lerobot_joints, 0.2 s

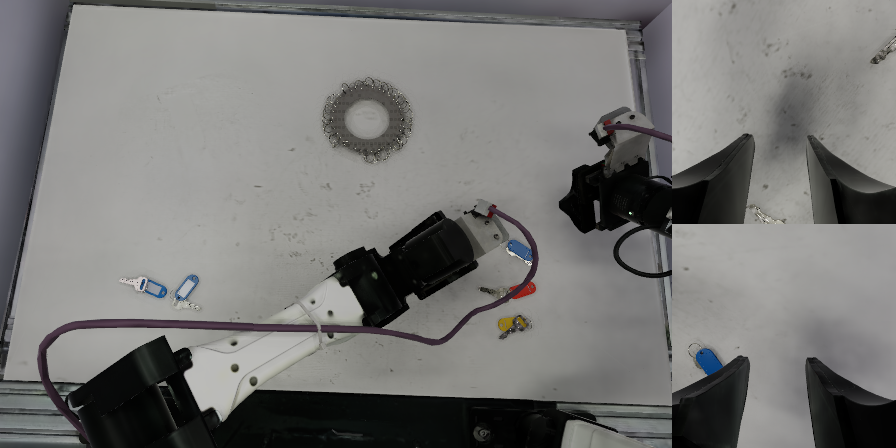R joints -15 91 64 -33 -22 -37, 367 -359 113, 56 24 -79, 45 -89 4, 41. L joints -59 116 83 -15 -1 -3, 269 -132 72, 37 -56 -74, -83 -55 0, 41. Camera 158 17 767, 22 0 -97, 4 -100 1
{"right_j1.pos": -14.9, "right_j2.pos": 91.1, "right_j3.pos": 64.3, "right_j4.pos": -33.3, "right_j5.pos": -22.0, "right_j6.pos": -36.9, "right_grip.pos": 46, "left_j1.pos": -59.1, "left_j2.pos": 116.2, "left_j3.pos": 82.9, "left_j4.pos": -14.6, "left_j5.pos": -0.7, "left_j6.pos": -2.8, "left_grip.pos": 46}

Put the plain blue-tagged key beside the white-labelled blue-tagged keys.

{"right_j1.pos": -15.4, "right_j2.pos": 90.4, "right_j3.pos": 60.9, "right_j4.pos": -37.6, "right_j5.pos": -27.6, "right_j6.pos": -46.1, "right_grip.pos": 48, "left_j1.pos": -55.5, "left_j2.pos": 109.9, "left_j3.pos": 76.3, "left_j4.pos": -12.7, "left_j5.pos": -0.9, "left_j6.pos": -2.9, "left_grip.pos": 47}
